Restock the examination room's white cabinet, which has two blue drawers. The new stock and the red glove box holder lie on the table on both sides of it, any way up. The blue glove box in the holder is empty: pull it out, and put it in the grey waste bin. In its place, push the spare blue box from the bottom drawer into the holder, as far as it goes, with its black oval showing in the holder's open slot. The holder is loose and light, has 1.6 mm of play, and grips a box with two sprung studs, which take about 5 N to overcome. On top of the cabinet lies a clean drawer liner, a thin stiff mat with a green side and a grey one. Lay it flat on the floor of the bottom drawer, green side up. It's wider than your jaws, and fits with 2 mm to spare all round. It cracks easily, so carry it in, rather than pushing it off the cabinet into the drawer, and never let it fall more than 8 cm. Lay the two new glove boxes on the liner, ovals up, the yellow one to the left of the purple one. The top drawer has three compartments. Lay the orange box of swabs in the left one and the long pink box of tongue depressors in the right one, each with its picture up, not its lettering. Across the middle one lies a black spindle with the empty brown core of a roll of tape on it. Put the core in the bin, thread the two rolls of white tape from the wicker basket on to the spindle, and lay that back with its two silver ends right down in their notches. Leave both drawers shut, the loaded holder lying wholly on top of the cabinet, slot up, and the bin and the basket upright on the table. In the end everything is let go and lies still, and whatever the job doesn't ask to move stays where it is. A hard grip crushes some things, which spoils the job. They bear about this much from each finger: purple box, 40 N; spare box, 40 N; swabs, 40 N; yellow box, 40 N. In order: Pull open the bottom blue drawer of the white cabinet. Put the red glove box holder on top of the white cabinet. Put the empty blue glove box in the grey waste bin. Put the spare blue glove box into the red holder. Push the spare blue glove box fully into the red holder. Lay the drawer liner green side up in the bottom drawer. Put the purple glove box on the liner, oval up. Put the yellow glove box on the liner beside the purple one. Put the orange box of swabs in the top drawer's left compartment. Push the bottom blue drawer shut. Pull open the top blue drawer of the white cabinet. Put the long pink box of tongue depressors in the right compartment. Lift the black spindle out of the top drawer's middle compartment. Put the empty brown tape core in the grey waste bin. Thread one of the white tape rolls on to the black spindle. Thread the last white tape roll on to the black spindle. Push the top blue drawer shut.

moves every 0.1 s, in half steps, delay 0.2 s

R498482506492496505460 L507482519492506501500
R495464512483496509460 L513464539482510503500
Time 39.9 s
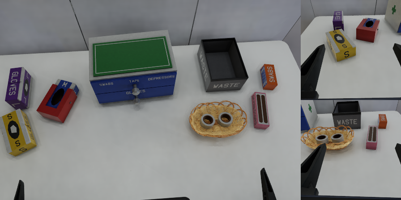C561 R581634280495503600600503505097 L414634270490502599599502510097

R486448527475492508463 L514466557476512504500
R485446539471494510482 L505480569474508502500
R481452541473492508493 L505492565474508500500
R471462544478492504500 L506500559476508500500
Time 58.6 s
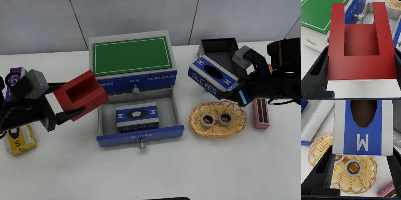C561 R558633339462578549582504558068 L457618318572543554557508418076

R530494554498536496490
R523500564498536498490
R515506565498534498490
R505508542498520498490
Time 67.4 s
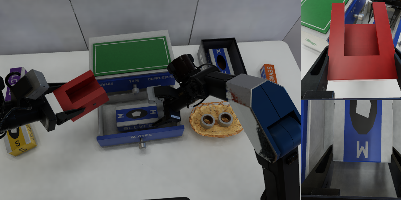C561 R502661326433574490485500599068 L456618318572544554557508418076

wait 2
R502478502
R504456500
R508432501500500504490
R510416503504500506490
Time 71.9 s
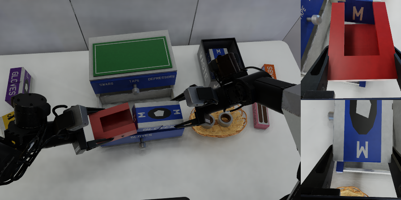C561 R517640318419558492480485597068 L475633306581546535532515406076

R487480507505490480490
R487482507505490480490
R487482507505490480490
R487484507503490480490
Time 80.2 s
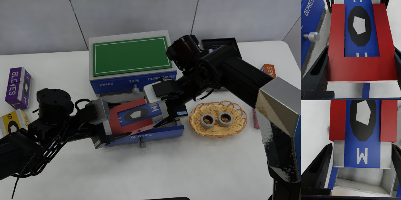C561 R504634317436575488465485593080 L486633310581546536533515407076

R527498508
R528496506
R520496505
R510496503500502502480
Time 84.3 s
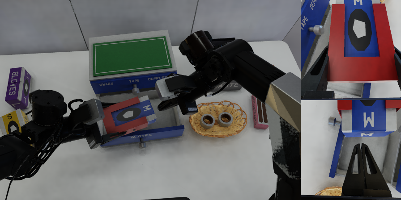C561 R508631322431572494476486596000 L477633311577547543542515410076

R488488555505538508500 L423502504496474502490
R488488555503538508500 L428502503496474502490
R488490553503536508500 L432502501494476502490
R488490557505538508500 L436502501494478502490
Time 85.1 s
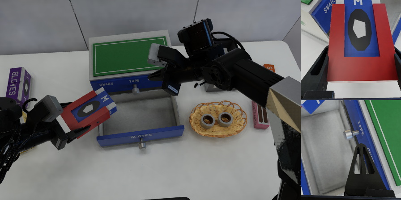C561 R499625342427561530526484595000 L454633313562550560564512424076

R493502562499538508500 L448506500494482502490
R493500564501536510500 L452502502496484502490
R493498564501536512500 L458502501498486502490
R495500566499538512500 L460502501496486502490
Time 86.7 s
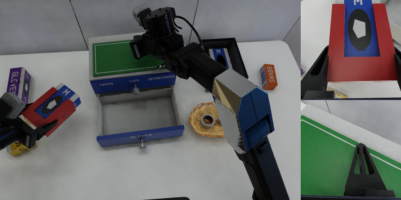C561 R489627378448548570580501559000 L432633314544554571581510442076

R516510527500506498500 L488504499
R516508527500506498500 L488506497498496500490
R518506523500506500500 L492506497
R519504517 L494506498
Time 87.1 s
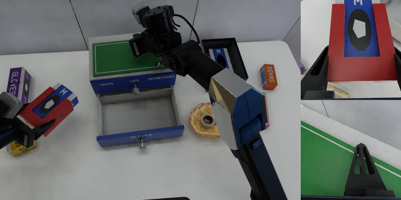C561 R489628380448548571581501559000 L430633314543554572582510444076

R519502513 L496506498
R517502511 L496504498
R517502511 L496506498
R517500511 L496506498
R515500509 L496506498
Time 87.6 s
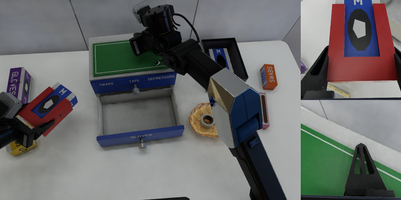C561 R489629381449548571581501558000 L430633314543554572582510444076

R508500505 L498504498
R504500502
hold
hold
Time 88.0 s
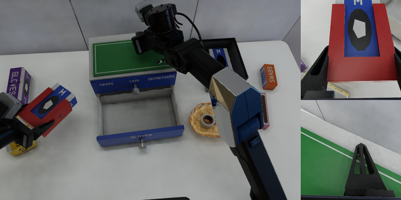C561 R491629382449548572582501558000 L430633314542555572582510444076

hold
R502514502
R504526502
R504536502
R504534500500502498500
R505524480496502496500
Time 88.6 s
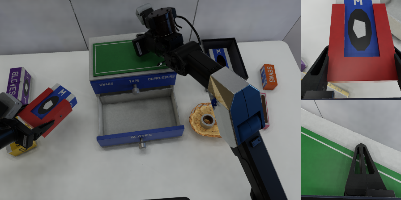C561 R491632383449547572582501557000 L430634314542555572582510444076

R507520460492500495500
R508520450490500493500
R506522446490498493500
R502522444488498493500
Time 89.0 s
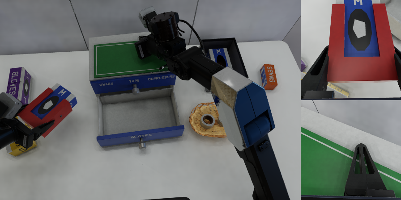C561 R494632378451547574583500555000 L430634314542555572582510444076

R504524444488498493500
R502524446488496493500
R502526448488498493500
R500504468490498493500
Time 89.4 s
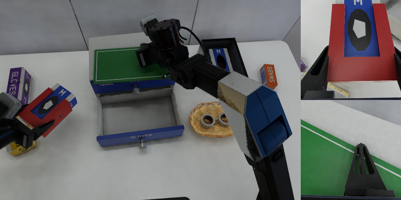C561 R495631369452550572583500555000 L430634314542555572582510444076

R497480484492498495500
R499472484505496490532
R498466480517492485532
R497468464522490478521
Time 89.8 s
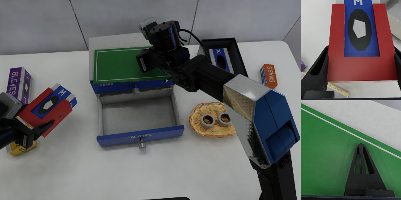C561 R495629366455554571582495556018 L430634314542555572582510444076

R499464458526490476500
R499470454526490476500
R501474454526492474500
R504484452526492472500
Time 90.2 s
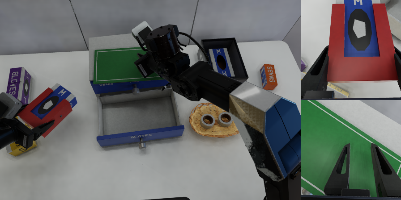C561 R496623359460548578576469558030 L430634314542555572582510444076

R506488450524492472500
R510496447524496472500
R510498447524496472500
R510504445522496472500
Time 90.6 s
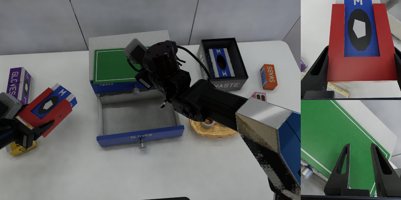C561 R499621350467540585565443551030 L430634314542555572582510444076

R512504447524496472500
R512506445524496472500
R514508445524496472500
R512508445524496470500
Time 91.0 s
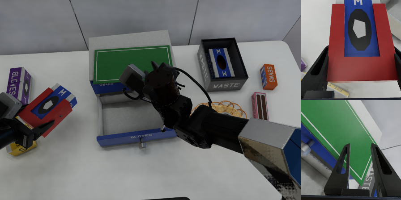C561 R501621342473532591552425541030 L430634314542555572582510444076

R512508447522496470500
R510508449522496472500
R512506451524498472500
R503516462524498472500
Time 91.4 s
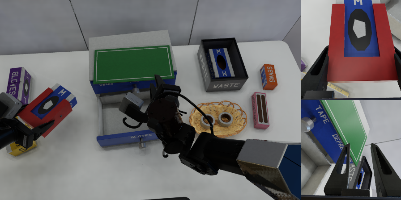C561 R504622332478520595532409527030 L430634314542555572582510444076

R494524475524498472500
R484538497518502475500
R479542508511502481500
R481534513509502485500
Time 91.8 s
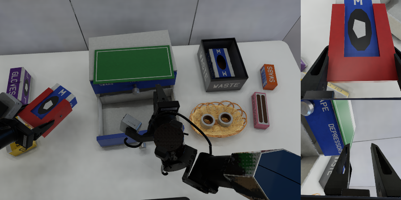C561 R504624328482507598514402510030 L430634314542555572582510444076

R485524511507502488500
R487518509505502492500
R489514507504502494500
R489510507504500494500
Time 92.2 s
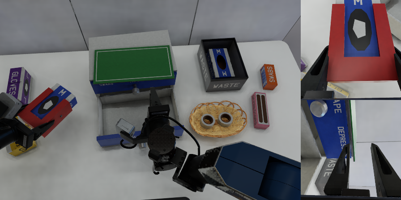C561 R502630330484504599505400505030 L430634314542555572582510444076

R489512507504500494500
R489510507504500494500
R489512507504502494500
R492508505
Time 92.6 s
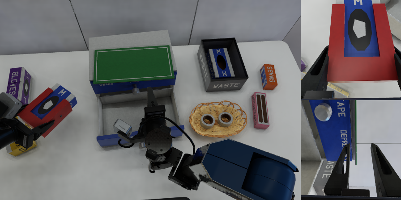C561 R500631331484501599501400501030 L430634314542555572582510444076

R494504502
R498500500
hold
hold
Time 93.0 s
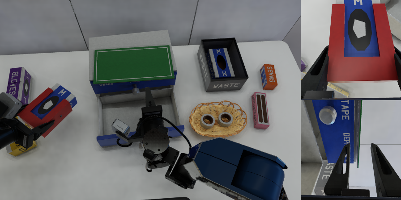C561 R499633332485500599500400500030 L430634314542555572582510444076

R495500518500498500489
R493500538500498500489
R494502548500500500494
R497504544
R496502526
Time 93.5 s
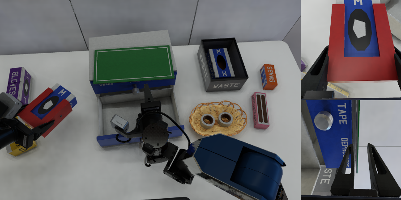C561 R498632338484499599501400500020 L430634314542555572582510444076

R496502522
R494502522
R499504518
R499502510500500498479
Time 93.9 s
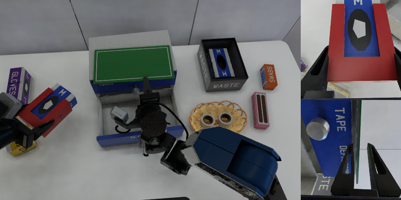C561 R497632343485499599501400500020 L430634314542555572582510444076

R498502502500500498479
R498502500498500500493
hold
hold
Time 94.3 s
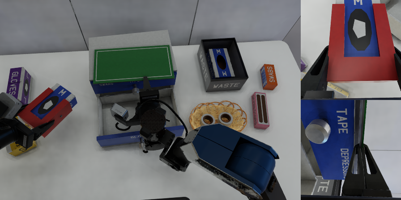C561 R497633343485500599500400500004 L430634314542555572582510444076

hold
hold
hold
R500500494
R501500488
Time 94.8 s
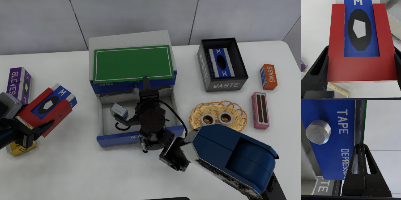C561 R497633343485500599500400500004 L430634314542555572582510444076

R503498486
R503500484
R503500484
R501500486
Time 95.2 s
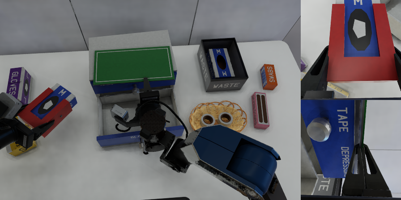C561 R498633342485501599500400501004 L430634314542555572582510444076

R501500490500500500515
R500500494502500500515
R502500498502500500511
hold
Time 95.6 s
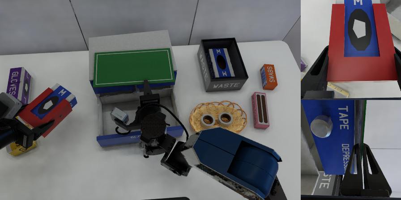C561 R498632340485500599501400500016 L430634314542555572582510444076

R502504498
hold
hold
hold
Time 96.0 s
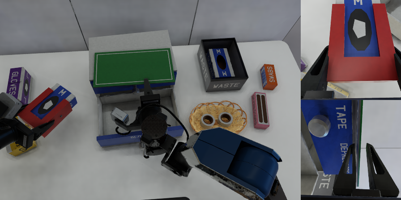C561 R498632340485499599501400500017 L430634314542555572582510444076

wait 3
R497500508
R497500518
R496500522
R498500524
R499500516498500500482
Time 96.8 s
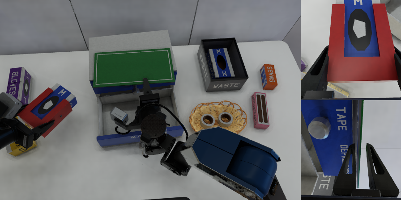C561 R497632342485499599501400499017 L430634314542555572582510444076

R499500508500500500482
R498498502500498500494
hold
hold
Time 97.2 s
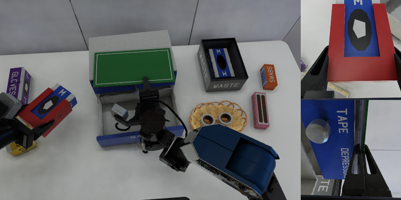C561 R497633343485500599500400500004 L430634314542555572582510444076

hold
hold
hold
R501488488
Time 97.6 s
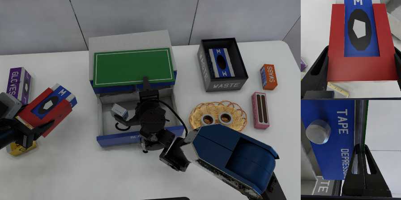C561 R497633343485500599500400500004 L430634314542555572582510444076

R504476474
R507468462
R505468454
R508474440
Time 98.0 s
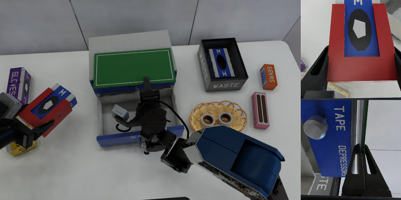C561 R498629339485501599499400501004 L430634314542555572582510444076

R509482428
R507486436
R506486442
R508488448
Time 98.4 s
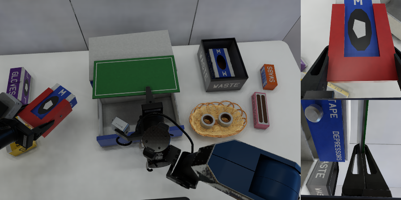C561 R499627328484501599499400501004 L430634314542555572582510444076

R507488454
R505490460
R506490468
R503492480
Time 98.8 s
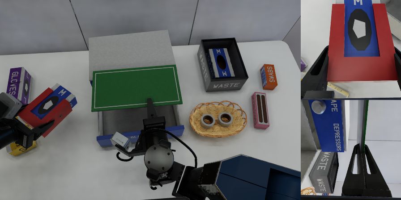C561 R501626320485501599498400501004 L430634314542555572582510444076

R503494484
R505496484
R505494482
R505494482
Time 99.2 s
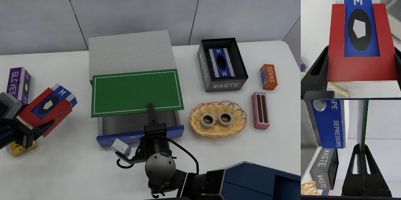C561 R501625316484501599498400501004 L430634314542555572582510444076

R503494482
R503494484
R503494490
R502496496
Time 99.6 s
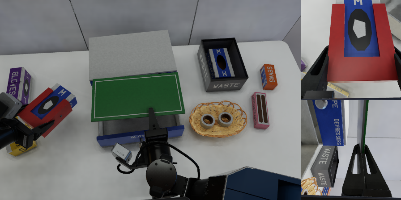C561 R502625313484501599499400500004 L430634314542555572582510444076

R504496498
R504498498
R502498498
R502496498
hold
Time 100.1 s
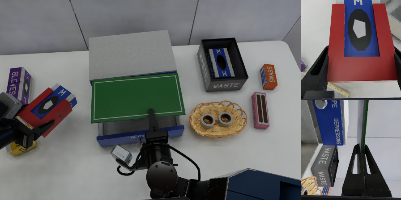C561 R502625313484501599499400500004 L430634314542555572582510444076

hold
hold
hold
hold
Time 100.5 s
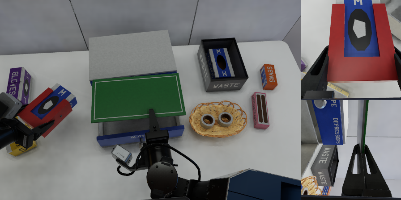C561 R502624313485500599499400500004 L430634314542555572582510444076

R498498494492498493496 L509478509500494500490
R495496488485494489496 L521456520500488498490
R491486485483492487496 L534436529504490498490
R491482485483492487496 L540432531504490498490
R491486485481492485496 L538436529504490498490
R493488491479492486496 L547452538504486498490
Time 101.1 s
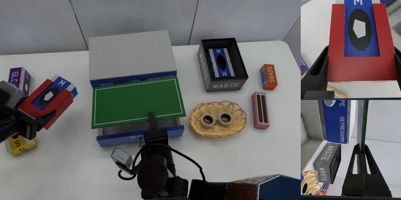C561 R501624310482514597489401512004 L434624319535555576588508454076

R494488500479494488496 L553466546502480498490
R496488504479496488496 L559476546500484498490
R499490510477498490496 L561492549500484496490
R501492514477498490496 L562502551500480496490
